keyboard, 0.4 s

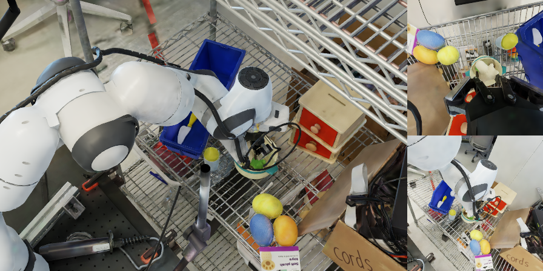R 132 1326 791, 6 100 6, -56 -1 83, 47. Camera 1439, 0 85 53, 100 0 0

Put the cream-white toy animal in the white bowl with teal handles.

> d9 f35 w10 x40
